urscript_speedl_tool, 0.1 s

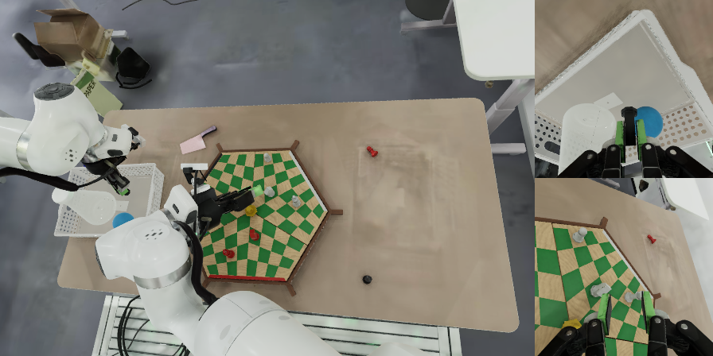R -172 700 234, 65 55 52, 73 -65 -22, 33. L -565 750 281, -20 95 -24, 81 2 -58, 11. Camera 853, -18 92 35, 98 19 0

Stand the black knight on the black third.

speedl(in_tool([0.061, 0.139, 0.213, 0.14, -0.97, -0.71]), a=5) # right
rq_move(154) # right
speedl(in_tool([0.026, 0.187, -0.137, -0.27, 0.28, -1.14]), a=5) # left
rq_move(255) # left
